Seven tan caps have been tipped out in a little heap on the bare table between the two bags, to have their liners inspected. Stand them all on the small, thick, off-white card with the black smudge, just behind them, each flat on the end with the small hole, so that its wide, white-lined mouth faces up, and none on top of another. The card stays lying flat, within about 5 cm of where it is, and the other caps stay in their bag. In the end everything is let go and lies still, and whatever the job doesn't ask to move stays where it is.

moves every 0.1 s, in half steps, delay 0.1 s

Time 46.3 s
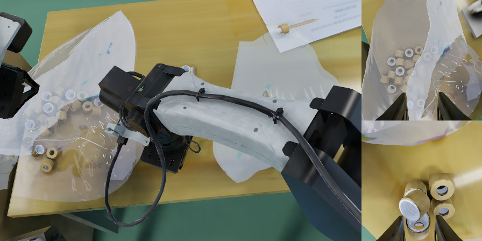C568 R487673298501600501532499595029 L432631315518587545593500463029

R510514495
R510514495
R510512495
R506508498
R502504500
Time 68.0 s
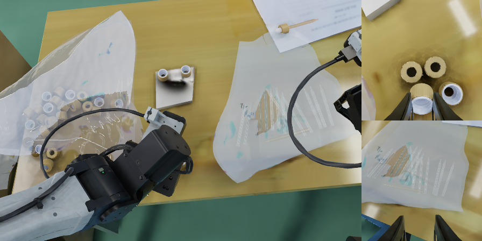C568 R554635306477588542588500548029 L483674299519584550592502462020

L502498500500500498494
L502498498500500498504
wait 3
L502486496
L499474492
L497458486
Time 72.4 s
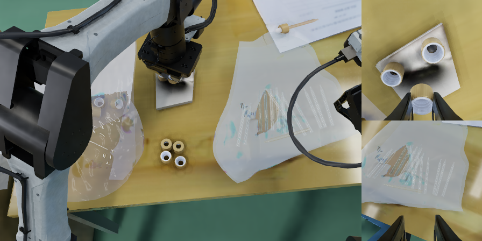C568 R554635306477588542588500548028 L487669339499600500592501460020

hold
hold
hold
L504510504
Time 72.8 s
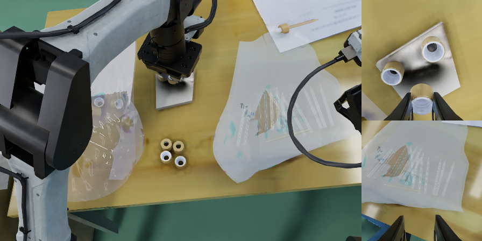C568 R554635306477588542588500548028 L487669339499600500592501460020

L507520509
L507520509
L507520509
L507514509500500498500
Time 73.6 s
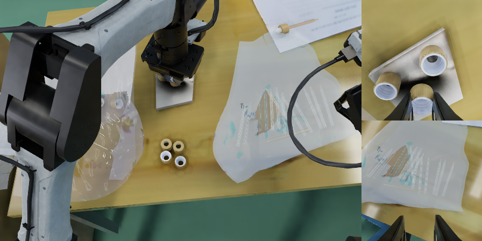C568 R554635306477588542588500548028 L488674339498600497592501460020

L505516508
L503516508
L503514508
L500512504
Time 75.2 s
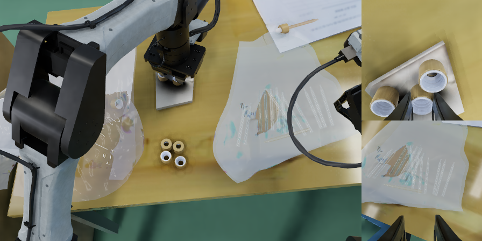C568 R554635306477588542588500548028 L489676341499600499592501460020

L498504496
L498504496
L498504496
L498504496
L498504494
L498504494
L498504496
L498504494
L498504494
L498504494
L498504494
L498504494
L498502496
L498502496
L498502496498500502514
L498502496498500502509
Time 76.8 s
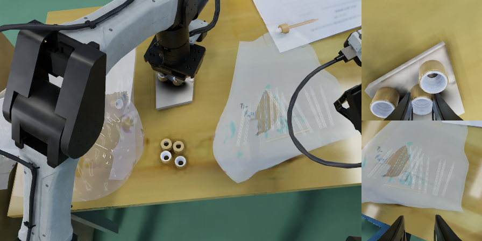C568 R554635306477588542588500548028 L489676341499600499592501460022

L498502496498500502505
L498502496
L498502496
L498502496
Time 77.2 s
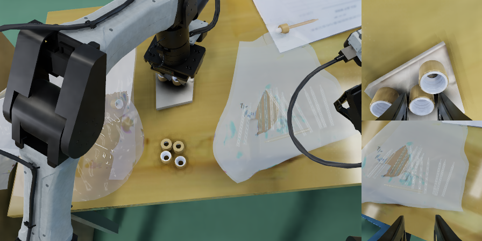C568 R554635306477588542588500548028 L489676341499600499592501460029

hold
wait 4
R482510496496498500500 L500488498
R465518493490498501500 L500476500
R437534487482496502500 L502458502
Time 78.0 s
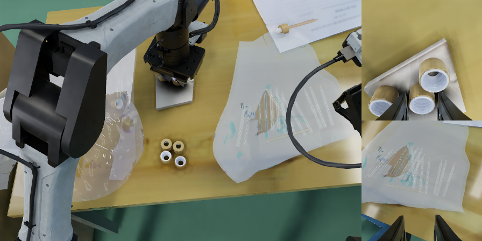C568 R553635306476588541587501549028 L488677340498600497592501460029

R424550484474498500500 L504440506
R406564480467498495500 L494428502505500494500
R398574479463500491500 L479424494505500492500
R390578477465502485500 L454416480511498487500
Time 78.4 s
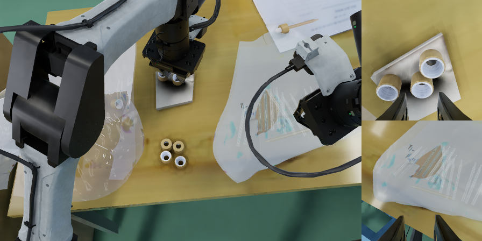C568 R537641304472592527582508557028 L488672340497600496592501460029

R386578480466506481500 L436406473516496481500
R382574482474506476500 L419398465522496476500
R381566490480506474500 L415396469530498471500
R385558494488506473500 L409398468536500473500
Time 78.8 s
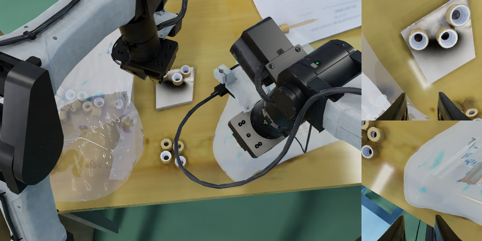C568 R516654298481598505578512561028 L475661334503600499593496464029

R391554495492504473500 L405398466540502475500
R407552494496504472500 L403402466544504478500
R421552493498502474500 L403406464546506480500
R451546494500504476500 L405416464545508486500
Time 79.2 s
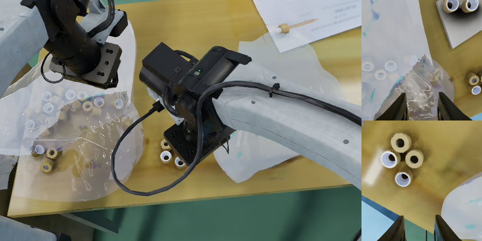C568 R496663296492600498577507564028 L457648325513598514594492468029

R474542496502504480500 L409422466545510490500
R498530500503504484500 L421432469544512496500
R508522503505504488500 L429440468540512499500
R510512503503504490500 L448448474534514501500
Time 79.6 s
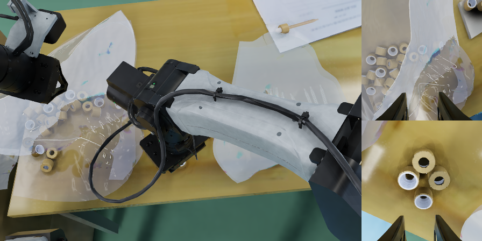C568 R489669295499600497577503563028 L439638319516593533595494469029

R510508503503502492500 L460456481530514503500
R512508501503502492500 L485468491522514502500
R512508501503500492500 L500478498516512501500
R512508499501500492500 L508480503514510499500
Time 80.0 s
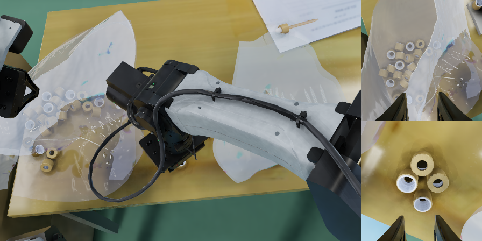C568 R489670296499600498578502563028 L432633315516590541594498467029

R514508499501500490500 L506482505512508499500
R514508497501500490500 L506482505512506499500
R514508497501500490500 L504482506512504499500
R514508499501500490500 L504482506512502499500
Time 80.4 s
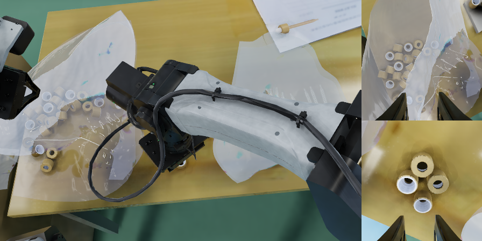C568 R489670296498600498578502563028 L432633315517590541593498464029

R514508499501500490500 L504482506512502499500
R514508499501500490500 L504482506512502499500
R514508499501500490500 L504482506512502499500
R514508499501500490500 L504482506512502499500
R512508499501500492500 L504482506512502499500
R510504497 L502484506510502499500
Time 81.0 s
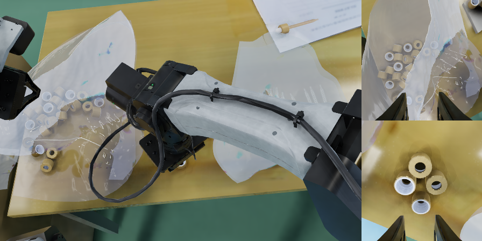C568 R489670296500600499578501563028 L432633314518589541593498464029

R508500497 L501488508508502499500
R506500498 L499494508
R506500496 L499494508
R506500498 L499496508
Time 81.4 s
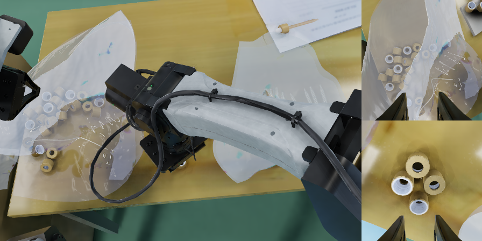C568 R489671296501600500578499563028 L433632314519588543593499463029

R506500496 L499496508
R506500498 L499496508
R506500498 L499496506
R506500498 L499496506
R506500498 L499496506
R506500496 L499496506
R504500498 L499496506
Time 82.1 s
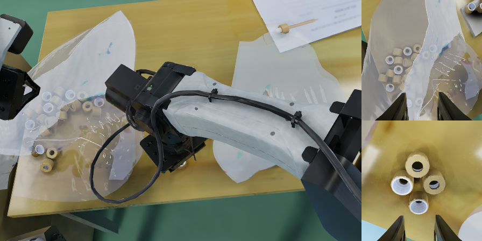C568 R490671296501600500578499563028 L433632315519588544593499463029

R504500498 L499496506
L499496506
L498496504
L498498504
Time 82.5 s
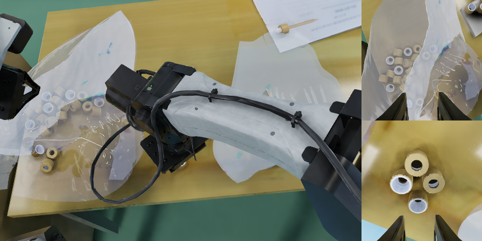C568 R490671296502600499578499563028 L433632315519588544593499463029

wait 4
R504514496498500498500
R505524494
R505534494498500496500
R505532494
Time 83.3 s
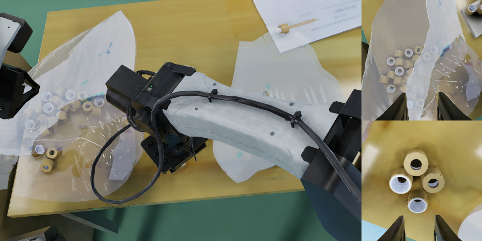C568 R490671296502600499578499563028 L433631315518587545593499463029

R502530498
R498526500
R498526500
R498528500500500502500
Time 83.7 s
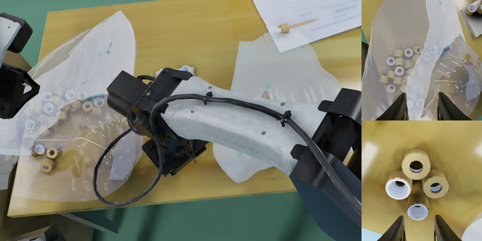C568 R490674296503600498578498563028 L433632315519588545593499463029

R500526500
R498522502502500504500
R496520502
R498520502
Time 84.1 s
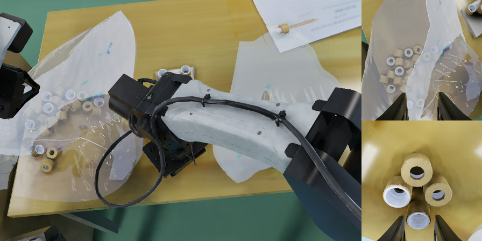C568 R490677296503600499578499563028 L432632315519588545593499463029

R500516500
R502514500
R504514498
R504512498
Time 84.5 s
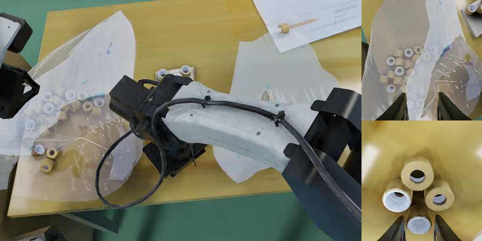C568 R490677296502600500578499563028 L432631315518588545593499463029

R504512498
R504512498
R504512498
R504512498
R504512498
R504512498
R504510498
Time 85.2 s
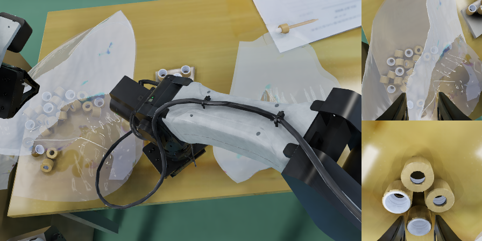C568 R490678296502600500578499563028 L432631315518587545593499463029

R502506500
hold
hold
hold
R500500500500500500485
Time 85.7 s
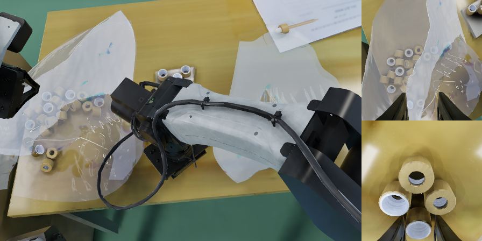C568 R490679296502600499578499563028 L432631315518587545593499463029

R500500500500500500485
R500500500500500500492
R500500500500500500493
R500500500500500500493
R500500500500500500493
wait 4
R500488500
R500476500
R498458502
R498440502
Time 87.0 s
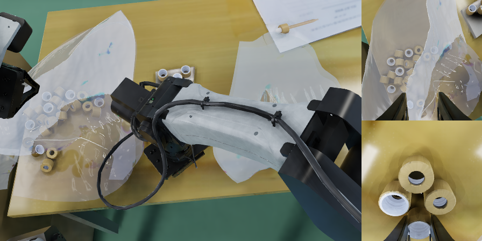C568 R490679295503600499578498563021 L432631315518587545593499463029

R498432522
R503430540502498504490
R511440563502496504490
R521454583500494502490
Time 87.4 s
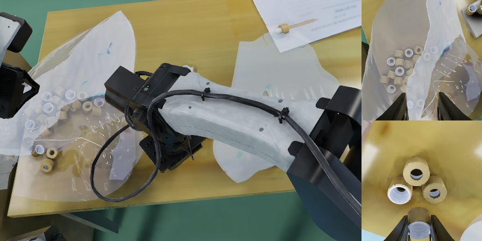C568 R489672298502600499578499563021 L432631315518587545593499463029

R523470576500492500490
R524482574498490498490
R524484574498486496490
R521478583498486498490
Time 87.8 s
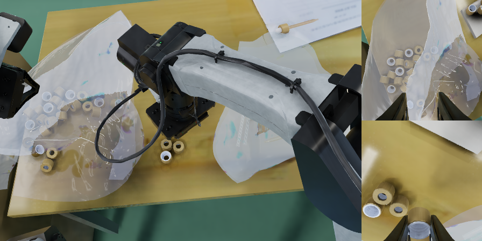C568 R492668311502600500578499563021 L432631315518587545593499463029

R519480585498488500490
R520484569498488500490
R517488553498488498490
R514490541498490498490
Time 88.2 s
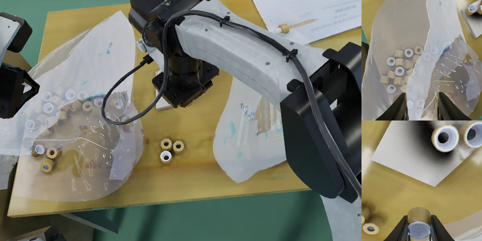C568 R494667325501600500576499565021 L432631315518587545593499463029

R511488531498492500490
R510492527498494500490
R510494523
R506496524
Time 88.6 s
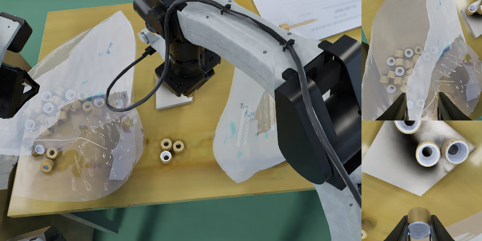C568 R495667329502600499574499567021 L432631315518587545593499463029

R504498522
R504496522
R502498518
R501500514
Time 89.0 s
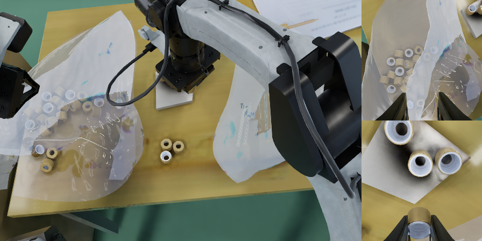C568 R495669332502600499573499568021 L432631315518587545593499463029

R501498510
R501494510
R501492510
R501490510
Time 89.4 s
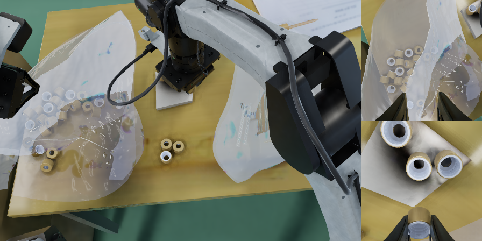C568 R495670332503600498573499568021 L432631315518587545593499463029

R501490510
R501490510
R501490510
R501492510
R502496506
hold
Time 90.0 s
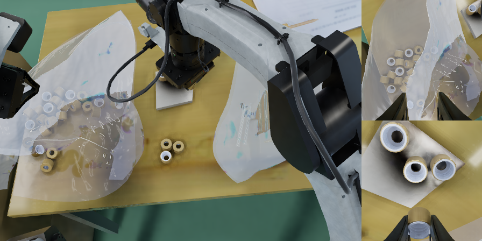C568 R495669334502600499573499568021 L432631315518587545593499463029

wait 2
R502502496
hold
R494510501500498498490
R488518505
R488520505
R488518503
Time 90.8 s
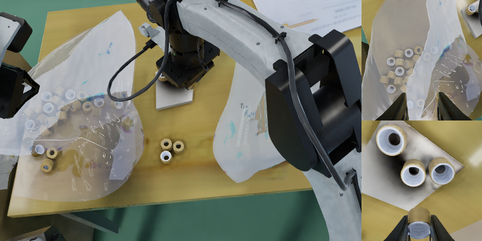C568 R495670334503600499573499568021 L432631315518587545593499463029

R488514503500498500490
R488508505
R488512505
R490512503
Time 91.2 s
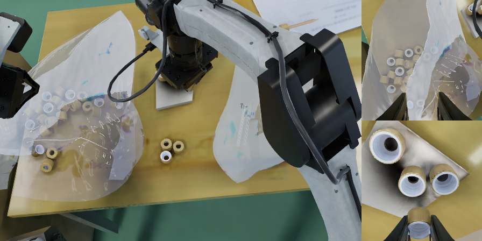C568 R495673335503600497573499569021 L432631315518587545593499463029

R490512503
R490512503
R490514503
R492516503
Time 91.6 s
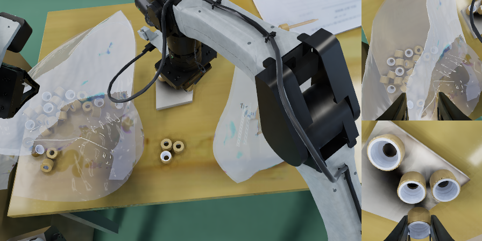C568 R494674335503600498573499569021 L432631315518587545593499463029

R492514501
R492508501
R492504499
R494502499
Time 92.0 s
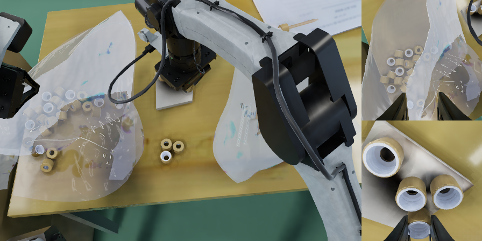C568 R494676336503600498573499569021 L432631315518587545593499463029

R494502499
R494502499
R494502499
R494502499
R496502498
R496502498
R496502498
R496502498
R496502498
R496502498
R496502498
R498502496
R498502496
R498502496
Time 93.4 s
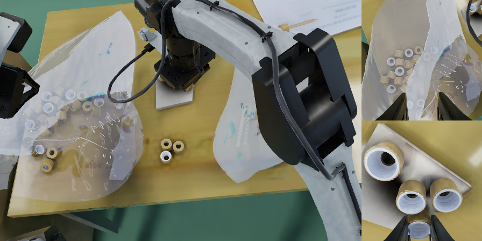C568 R493676336503600498573499569021 L432631315518587545593499463029

R499502494
R500502496
R500502496
R500502496
R500502496
R499502494
R500502496
R500502496498500498514
R500502496498502498508
R500502496498502498505
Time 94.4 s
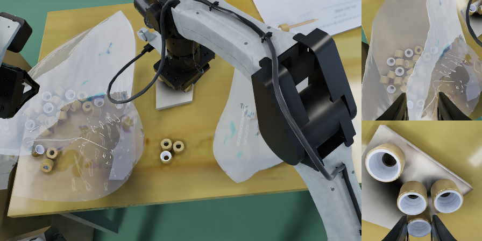C568 R493676336503600498573499569027 L432631315518587545593499463029

R500500496
R500496496
R500496496
R500496496
R500496496
R500496496
R500496496
R500496498
R500482498
R500470498
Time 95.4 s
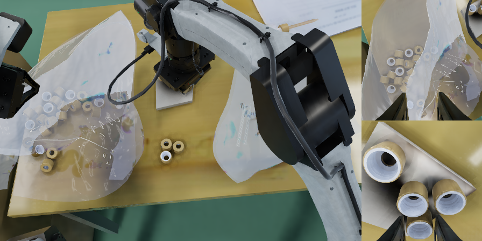C568 R493676336503600498573499569029 L432631315518587545593499463029

R498452498
R500444496
R495450470504508500500
R493460444508514499500
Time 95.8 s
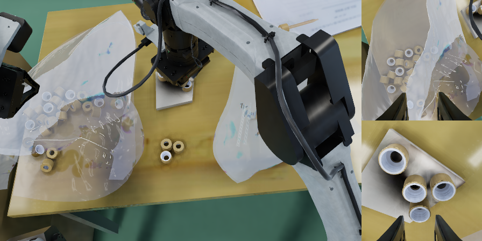C568 R492670337502600499573499569029 L432631315518587545593499463029

R488474405514526501500
R475464392527534508500
R462462387538544517500
R455464389542552525500
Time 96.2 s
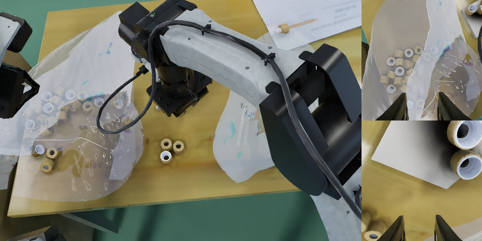C568 R492671321508600498576495564029 L432631315518587545593499463029

R453476400541556529505
R456486411537556531505
R463494441531550530500
R469498466524544528500
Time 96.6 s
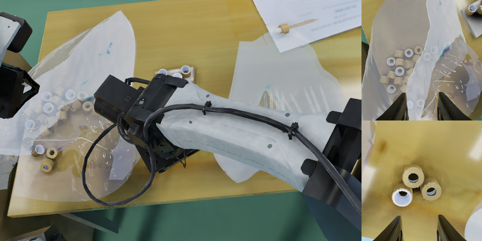C568 R487670296502599513588492548033 L432631315518587545593499463029

R478496496520532522500
R487494513516524519500
R492486521513516515500
R496482518511510511500
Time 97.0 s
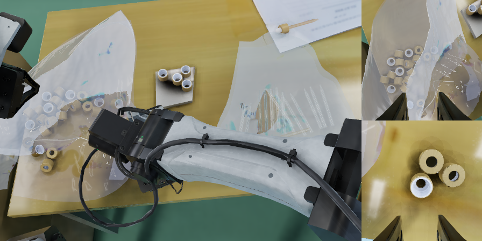C568 R484674292498598519593495536033 L432631315518587545593499463029

R497478516509506509500
R499480514509506507500
R499480512509506507500
R499480512509504507500
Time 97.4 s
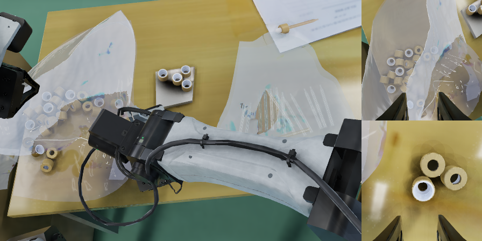C568 R483674292497598520594496534033 L432631315518587545593499463029

R501480514509504507500
R501480514509504507500
R501480512509504507500
R501480512508504505500
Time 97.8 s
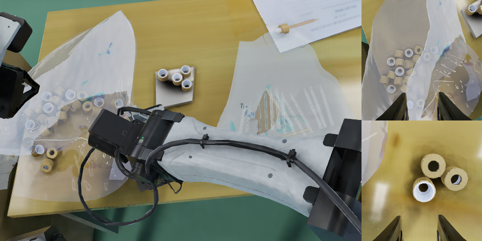C568 R483674292497598520594496534033 L432631315518587545593499463029

R503480512508504505500
R503480512508504505500
R503480512506504505500
R503480512506504505500
R503480512506504505500
R503480510506504505500
R503480510506504505500
R503482508506504505500
R503484508506504505500
R503486508506502505500
R503486508506502503500
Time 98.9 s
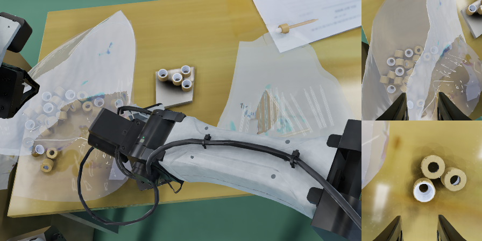C568 R483673293496598521594497533033 L432631315518587545593499463029

R503486508506502503500
R501486508506502503500
R501486508506502503500
R503486508504502504500
R499488512504512504500
R497490516504522504500
R494490519506532503500
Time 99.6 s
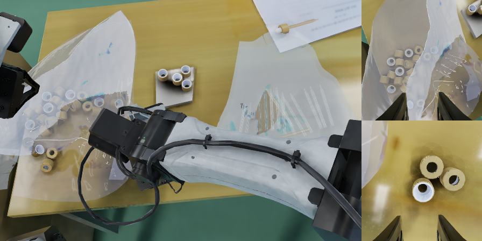C568 R483673293496598521595497532033 L432631315518587545593499463029

R490492523506536503500
R494498519504528502500
R501504514504518498500
R505502510504510498500
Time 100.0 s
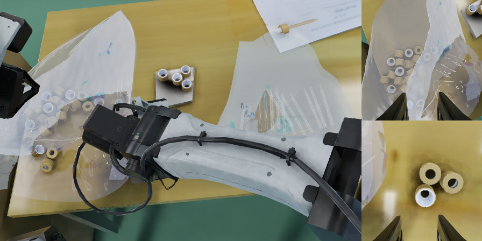C568 R481672294497597523598499519033 L432631315518587545593499463029

R503500510504506498500
R501500510504506500500
R501500510
R501498510
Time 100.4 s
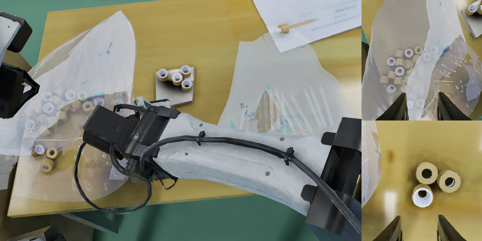C568 R482672295498597523599498517033 L432631315518587545593499463029

R501500510
R499500510
R499500508
R501500508
R501500510
R501500510
R501500510
R499500510
R501500510
R499500508
R499500506
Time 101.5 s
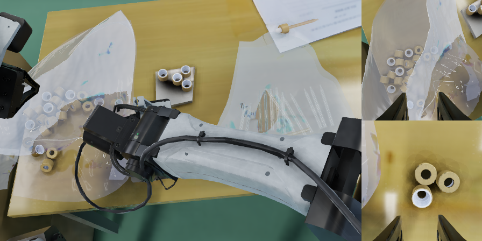C568 R482672295498597523599498516033 L432631315518587545593499463029

R499500506
R499500506
R499500508
R499500506
R499500506
R499500506
R499500506
R502516504500500498500
R506528505500502496500
R508532505498502494500
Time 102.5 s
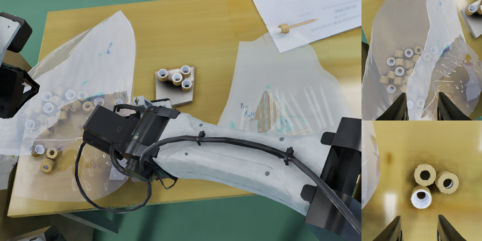C568 R482672295498597524599498516033 L432631315518587545593499463029

R506532505
R506528505500502498500
R505524508
R503524508
